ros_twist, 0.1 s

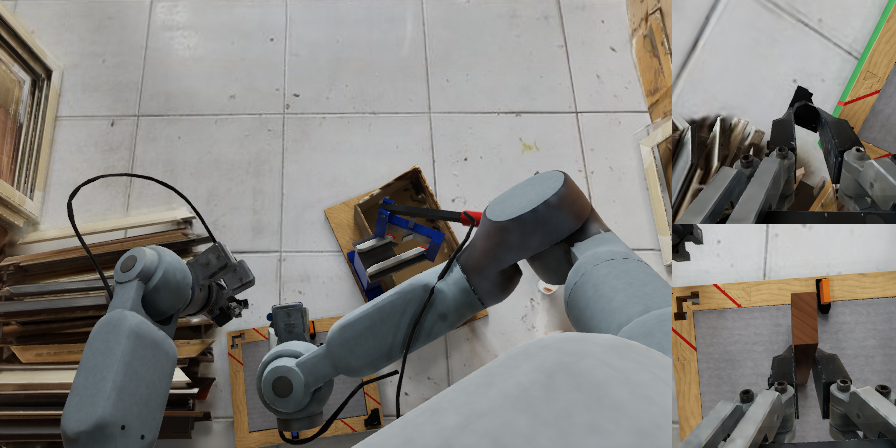R 318 -24 69, 27 -11 -96, -38 -92 0, 12. L 446 29 63, 2 -28 -96, -100 -5 0, 17. Camera 105 27 1190, 32 -18 -93, -50 -87 0

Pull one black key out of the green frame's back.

right_twist: {linear: {x: 0.000, y: 0.000, z: 0.000}, angular: {x: 0.00, y: 0.00, z: 0.00}}
right_gripper: {position: 0.000}
left_twist: {linear: {x: 0.020, y: -0.016, z: -0.034}, angular: {x: 0.00, y: 0.00, z: 0.00}}
left_gripper: {position: 0.000}
